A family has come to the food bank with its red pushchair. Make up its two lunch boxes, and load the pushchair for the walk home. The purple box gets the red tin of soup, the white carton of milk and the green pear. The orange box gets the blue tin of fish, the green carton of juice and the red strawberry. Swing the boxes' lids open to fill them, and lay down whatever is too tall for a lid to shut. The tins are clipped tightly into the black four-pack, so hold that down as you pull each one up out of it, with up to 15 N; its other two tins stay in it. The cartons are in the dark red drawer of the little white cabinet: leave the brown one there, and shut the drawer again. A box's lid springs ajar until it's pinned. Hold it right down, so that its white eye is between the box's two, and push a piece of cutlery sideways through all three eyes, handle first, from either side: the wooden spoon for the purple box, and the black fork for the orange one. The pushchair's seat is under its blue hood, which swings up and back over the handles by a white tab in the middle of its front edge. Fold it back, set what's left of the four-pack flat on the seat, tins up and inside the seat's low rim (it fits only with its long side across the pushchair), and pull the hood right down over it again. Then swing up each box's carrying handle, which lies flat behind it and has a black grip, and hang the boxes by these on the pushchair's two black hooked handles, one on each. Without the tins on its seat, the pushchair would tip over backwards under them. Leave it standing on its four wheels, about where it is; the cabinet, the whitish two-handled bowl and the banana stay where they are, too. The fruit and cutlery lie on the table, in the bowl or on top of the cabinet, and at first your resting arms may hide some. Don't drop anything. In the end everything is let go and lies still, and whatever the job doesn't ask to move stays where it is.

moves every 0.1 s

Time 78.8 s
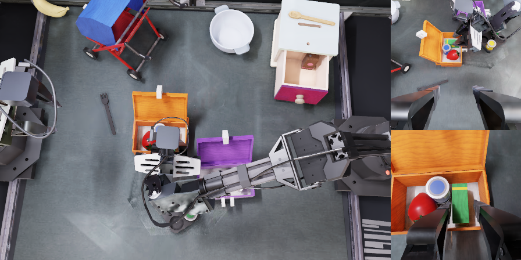C574 R487724310504566575600500494029 L434671307562579499503499600042

R502455500
R512436503498500501500
R520425504497501504500
R538434510496501503500
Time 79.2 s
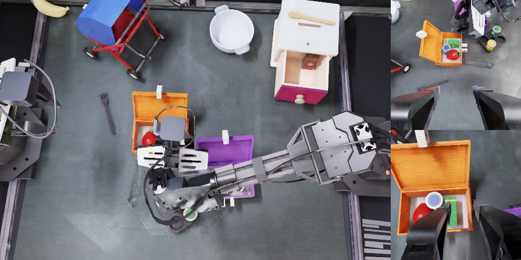C574 R492707311505567574600499493029 L434671307562579499503499600042

R551448515495501502500
R561466518494501502471
R565477520494502502471
R568489522494503501484
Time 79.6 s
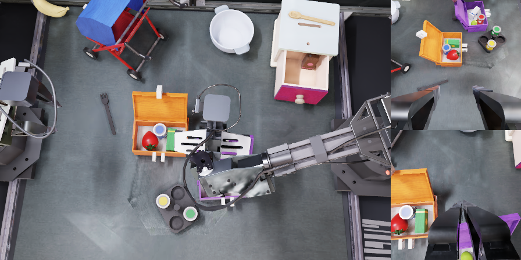C574 R514695315505571570600500493000 L434671307562579499503499600042

R569495523494503501500
R570499522493503501500
R570501522493503501500
R569508521494503501500
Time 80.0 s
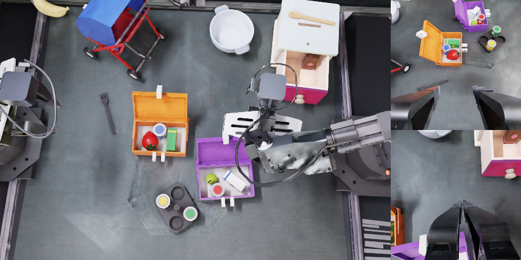C574 R539694321506576565600501490000 L434671307562579499503499600042

R567516520494503501500
R561530518495502500500
R556540517495503500500
R544541516496502499500
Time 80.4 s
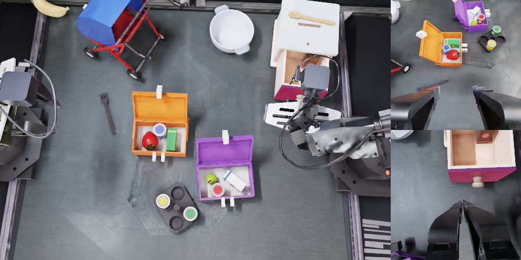C574 R560704327506580560599502488000 L434671307562579499503499600042

R535538516497502499500
R521529516
R512521517
R507513517
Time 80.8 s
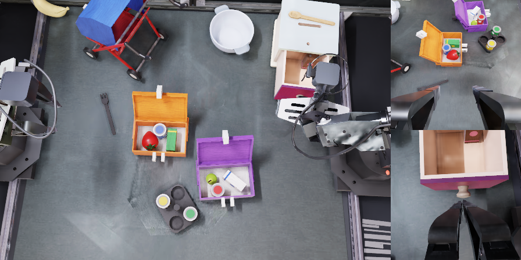C574 R567712332506581559599503486000 L434671307562579499503499600042

R505507518
R504505520
R504504523
R505504529
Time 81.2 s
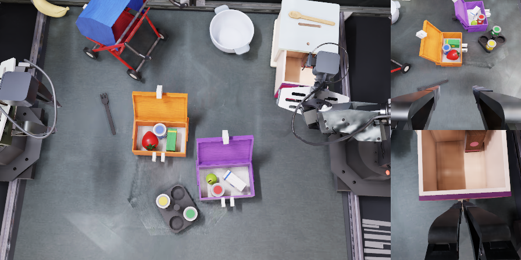C574 R568713339506581559599503487000 L434671307562579499503499600042

R506504533
R507504535
R506503535
R504503534
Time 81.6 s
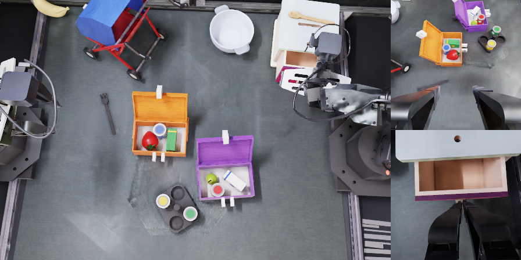C574 R571713351506581559599502486000 L434671307562579499503499600042

R502502533
R500501527
R500501521
R498501515
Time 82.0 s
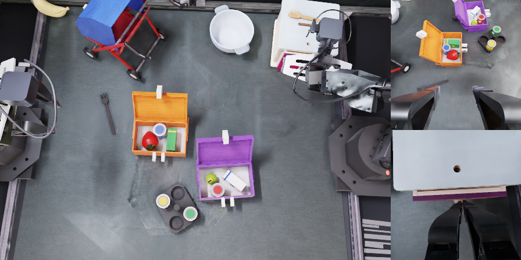C574 R572713358507581559599502486000 L434671307562579499503499600042

R498501512
R498501511
R499501510
R498502508
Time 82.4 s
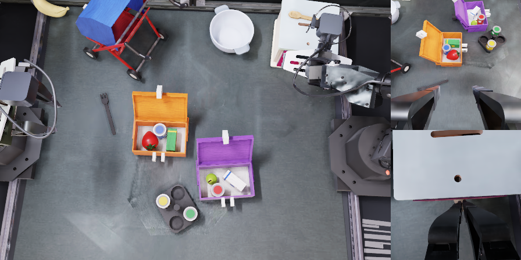C574 R572714361507581559599502486000 L434671307562579499503499600042

R498501506
R497501504
R498501504
R498501504
R498501504
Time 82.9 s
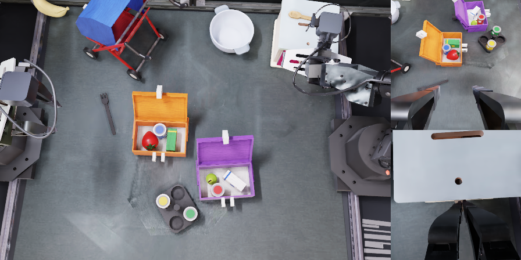C574 R572714362507581558599501486000 L434671307562579499503499600042

R498500503
R499500503
R500500502
hold
hold
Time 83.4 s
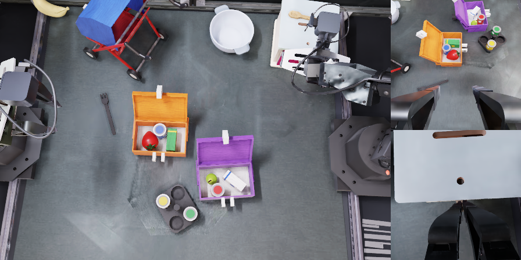C574 R572714362507581558599501486000 L434671307562579499503499600042

R498484492501506500500 L522508503500501501460
R495470483500512500500 L543517505500501501460
R493458489500525501500 L559524508500501502473
R493456499499536503500 L565525508499502501493
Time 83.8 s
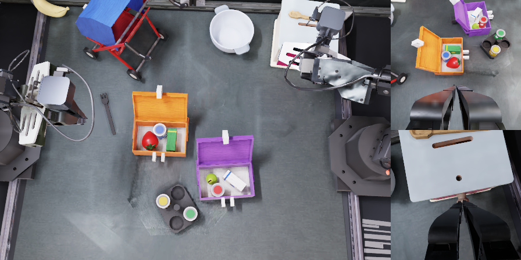C574 R570704360519581556594502466000 L448677308559580498506499600000

R494462510498542503540 L567525508499503501500
R493469516498543502540 L568524509500503501500
R492478521498543502529 L568523508500503500500
R490483523498544502510 L568522508500503500500
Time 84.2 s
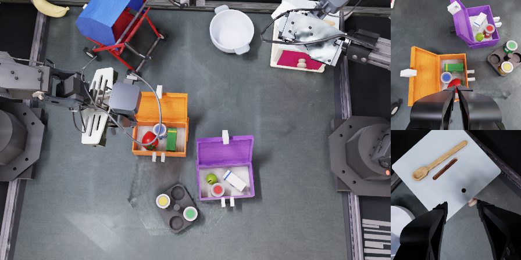C574 R567693367542583538563503423038 L472688310556583495511499599000

R489490525498544502500 L568521509500503500500
R487494527498543502500 L568520509500503500500
R486497529498543503500 L569519508499503500500
R485497531498543503500 L569518508500503499500
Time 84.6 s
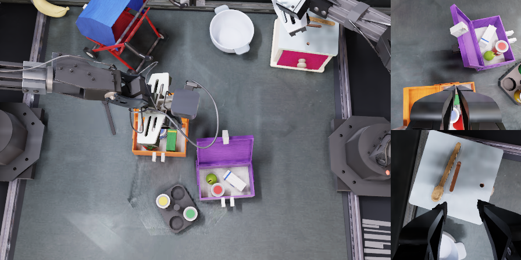C574 R563692378553584509513503401039 L496699311552585492515499599000

R484499534498539502500 L557520508
R483499535498536502500 L546519507
R492505521499522502500 L527516505
R501510507499510502500 L514511503
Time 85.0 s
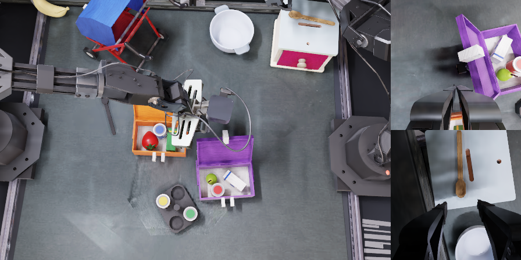C574 R561695390551585488476501403039 L509711312552585492517499599000

R501506499 L507500503500500497500
R500501496 L503493502
R500499495 L502489502
R500498494 L502488502500500497500
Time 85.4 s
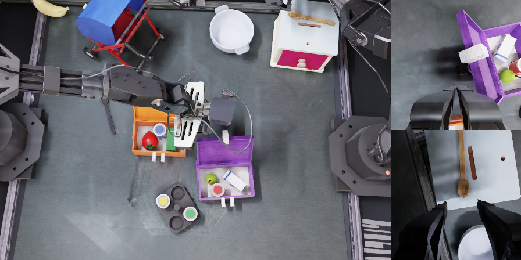C574 R561696390550586488475501403039 L510713312551585491517500599000

R500498494 L502488502
R500498494 L502486502500500497500
R500496496 L502487502
R499496497 L502488502
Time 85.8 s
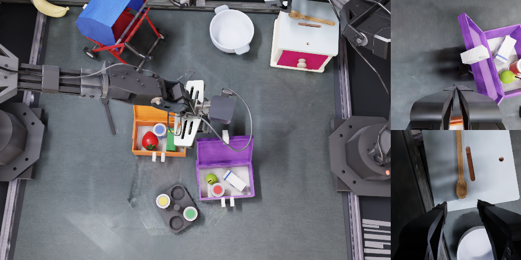C574 R561697389551585487474500403039 L510712313552585491517500599000

R499496497 L501491500
R499495498 L501495500
R499496499
R499497500
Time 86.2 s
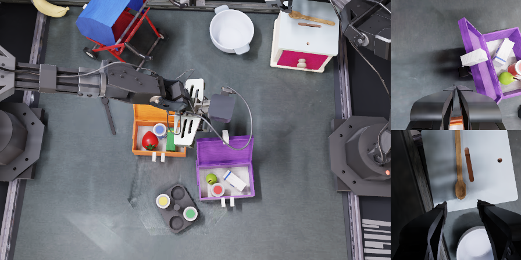C574 R561696389550585486474500403039 L511710313553584491517500599000

R499498500
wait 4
R505511499 L501499487
R511523497 L502499473
R512524498 L504492459
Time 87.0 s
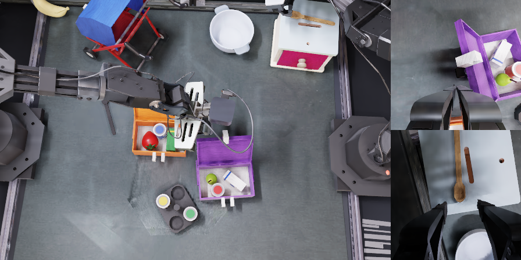C574 R562700388550586488475501403039 L511710309553584492515500599000

R511519498 L505487450
R511513500 L505485448500504499500
R510511501 L505488447501505500500
R508508501 L501503450500504500500
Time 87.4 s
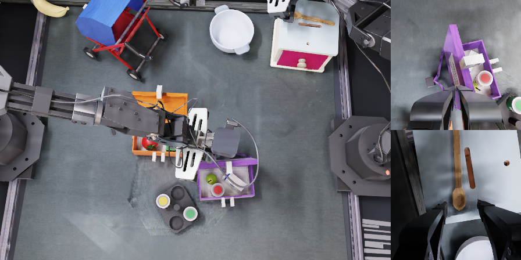C574 R564705387550586488475500403039 L512704292554584490518500598000

R506505501 L498516452500504500500
R505502501 L497532461501504501500
R505502501 L496542469501503502500
R504502502500501499469 L496543480501502502500
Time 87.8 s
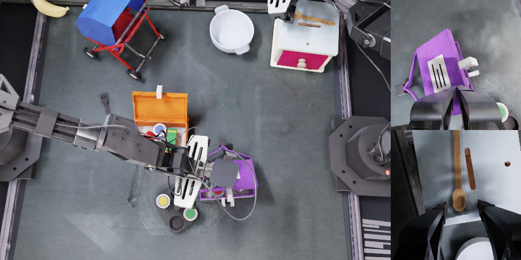C574 R564705387550586488475501403033 L513711280555583488522499598000

R505502501500501499469 L495539487
R503502501500500499482 L494533493
R503502501500500499493 L492532496
R503501502500500500493 L492524497
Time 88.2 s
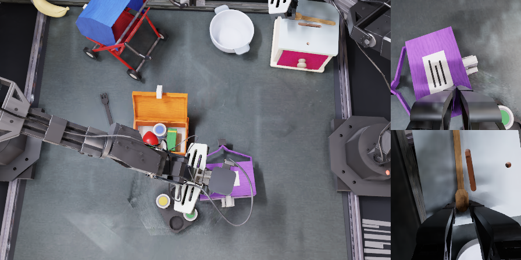C574 R565705387550586488475501403016 L512718278556582488522499597000

R502501502500500500493 L493518497
R502501501 L493514497500500503500
R502501501 L494513497
R502501501 L494513497
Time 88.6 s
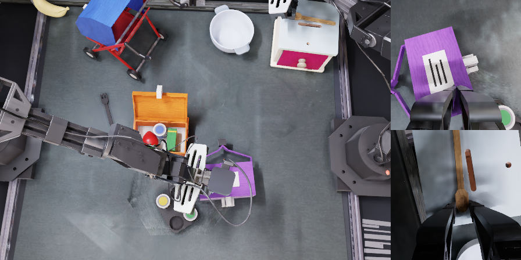C574 R565705387550586488475501403016 L512719278555582488522499597000

R502501501 L493513497501500503500
R502501501 L494512498
R502501501 L495510497
R501501501 L495510497
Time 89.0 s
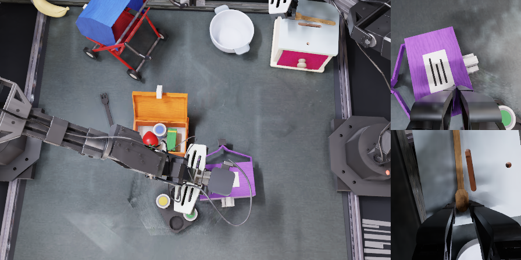C574 R565705387550586488475501403016 L512720278556582489522499598000

R501501501 L495510497
R499502499 L495509498
R495501497 L495509497
R496501497 L495510497
R496501498 L495509498
R497501497 L494511498
R497501498 L495510497
R498501499 L495510496
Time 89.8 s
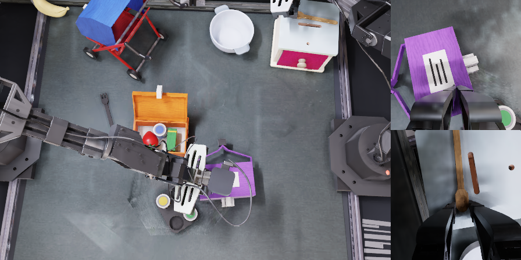C574 R566705388550586488474501403016 L512720278556582489522499598000

R498501499 L495510497
L495509497
L494511498
L494511498
R503488498499500497490 L495509497
R505475496499500495490 L495510497
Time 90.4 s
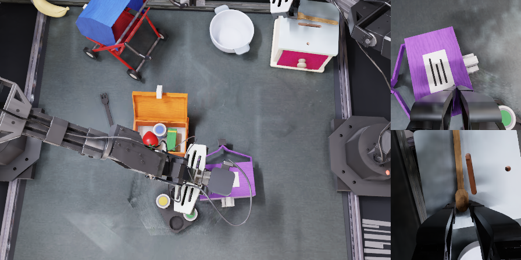C574 R566704387552584486475500403016 L512720278556582489522499598000

R523472482500501496490 L495510497
R540474469 L495510497
R538477452499491500490 L495509497
R528483442497482499490 L494510497
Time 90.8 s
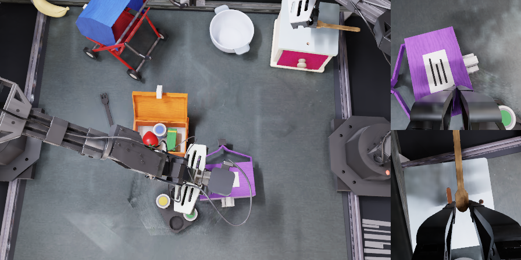C574 R576696374556582487481497402016 L512720278556582489522499598000

R515490436495471499490 L494510497
R506493434495463501490 L495510497
R505495440496460502490 L495510497
R505496445497459503490 L495510497
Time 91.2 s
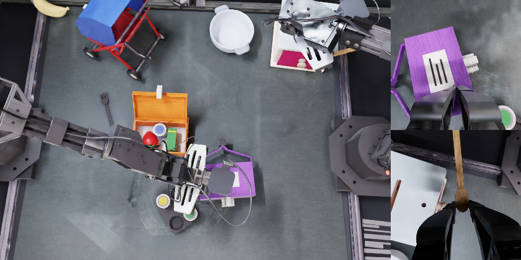C574 R577694350555583507527490404016 L512720278556582489522499598000

R505497452498459504490 L495510497
R504498456499459505490 L495509497
R503499461500460506490 L494511497
R502499464500460507490 L494510497
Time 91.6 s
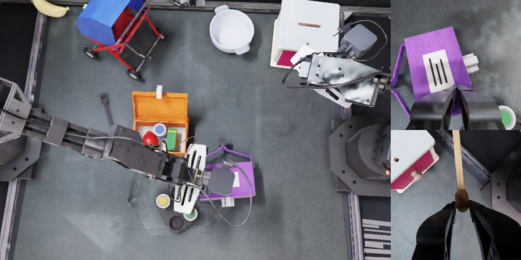C574 R576692333538587531572493431016 L512720278556582489522499598000

R500500467500460509490 L495510497
R500500469501460510490 L495510497
R499500471501460511490 L495510497
R498500471501460512490 L495509497
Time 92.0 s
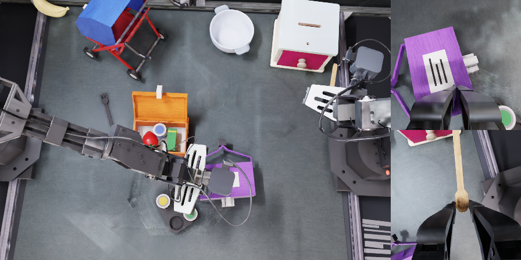C574 R576691321506590543597505475016 L512720278556582489522499598000

R498502472500461513490 L495509497
R497502472499461513490 L495510497
R496500472498461514490 L495509497
R496500472498461514490 L494511497500501503500
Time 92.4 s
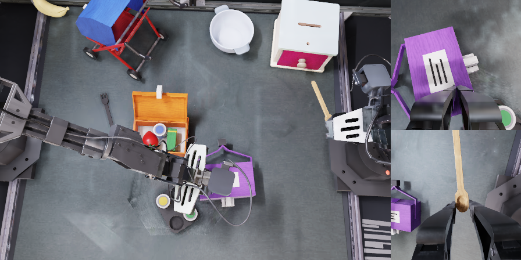C574 R575690310469589534594524524016 L512720278556582489522499598000

R496500470497461514490 L495510497
R496500469497461514490 L495510498
R497500466498461512490 L494511498
R497499463500460510490 L494511498
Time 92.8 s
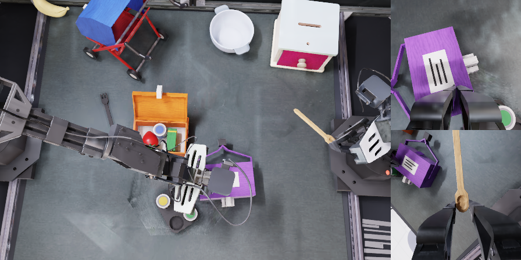C574 R574690298443582507566540563016 L512720278556582488522499598000

R498499458506459506490 L495510498
R498498455510460504490 L495510498
R499498449516461501490 L495510498
R498498446521464500490 L494511497
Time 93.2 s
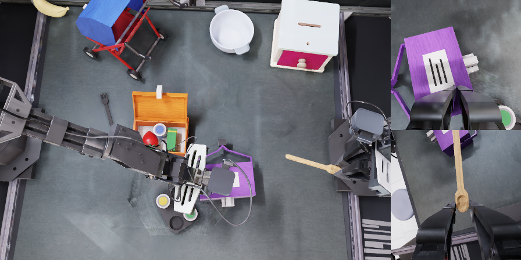C574 R574690282442581488526532591016 L512720278556582488522499598000

R496499440525468499490 L495510497
R495502436528472498490 L494511498
R486525461521484498490 L494511497
R478546486512493499490 L495510497
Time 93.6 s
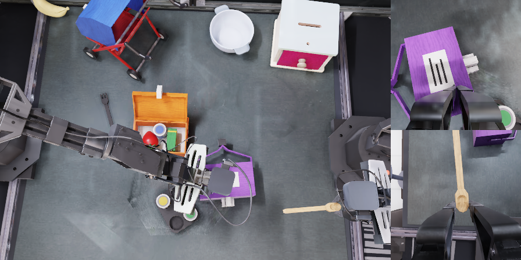C574 R572695265448585494496505600016 L512720278556582488522499598000

R472560508505500500490 L495509497
R471566517503501500490 L494510497
R474560517 L494511498
R475553515 L494511497
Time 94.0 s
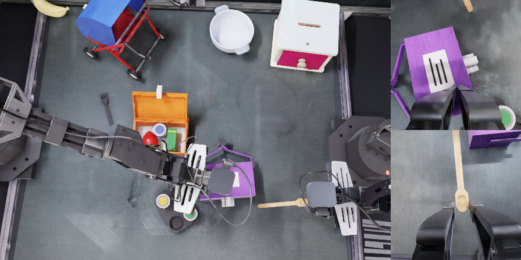C574 R563715270448585496496502600016 L512720278556582488522499598000

R477538510 L495510498
R479525506 L495510497
R482514502 L495510498
R485509501 L494510497
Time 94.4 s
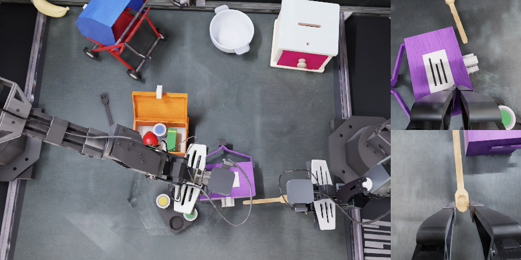C574 R556723272448586497496501600016 L512720278556582488522499598000

R489504499 L494511497
R493501499 L495510498
R495500498 L495509497
R496500499 L495510498
R496500499 L494510497
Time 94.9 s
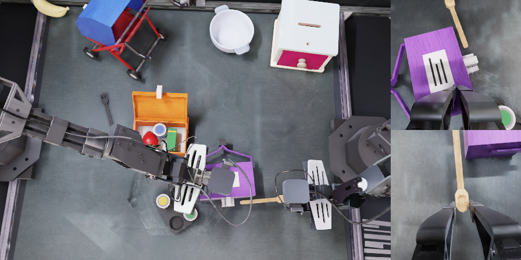C574 R555724272448586497496501600016 L512720278556582488522499598000

R496500499 L494511497
R497500500 L495510497
R498500500 L495510498
L494511497
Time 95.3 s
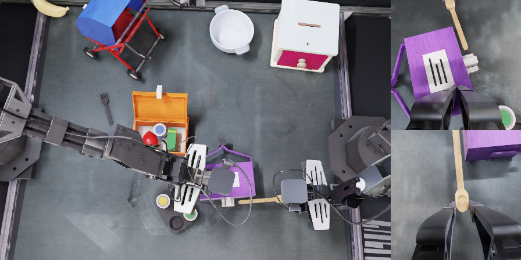C574 R554724272448586497497501600016 L512720278556582488522499598000

L494511497
L495510497
L495509497
L494511498
L494511497
L495510497
L495509498
L494510498
R497500500 L495510498
R495500501 L494510497
R495500501 L495509498
R495499500 L495510498
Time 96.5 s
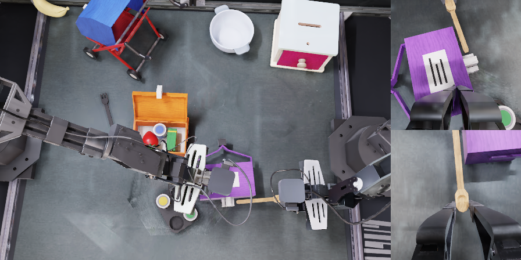C574 R553724272448586497497501600016 L512720278556582488522499598000

R496500499 L495510497
R496500499 L494511498
R496500499 L494511497
R496501500 L495510498
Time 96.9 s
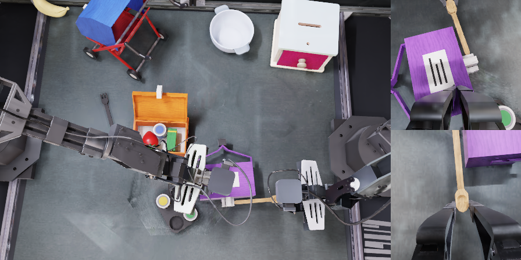C574 R551724272448586497497501600016 L512720278556582488522499598000

R495500500 L495510498
R495500500 L495510498
R493500499 L494510498
R492499499 L494510498
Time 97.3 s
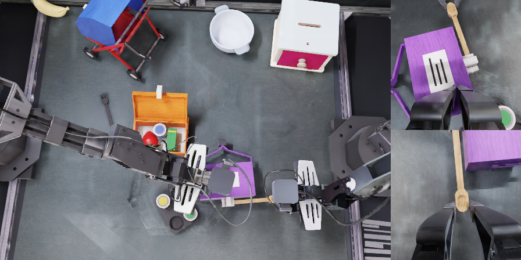C574 R549724272449586497497501600016 L512720278556582488522499598000

R491499498 L495510497
R491499499 L495510498
R491499498 L495510497
R491499498 L494511497
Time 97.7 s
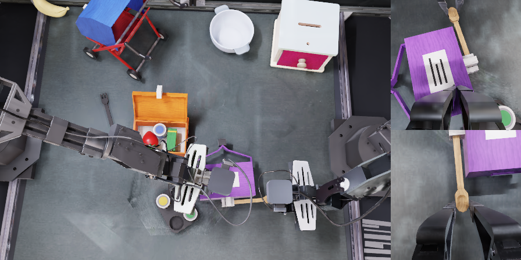C574 R547724272449586497497501600016 L512720278556582488522499598000

R491499498 L494511497
R491499499 L495510498
R491499499 L495509498
R491499499 L494511497
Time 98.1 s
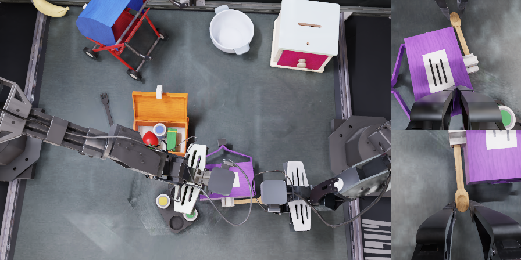C574 R544724272449586497496501600016 L512720278556582488522499598000

R491500498 L495510497
R490499498 L495509497
R495499499 L494510497
R498499499 L494510497
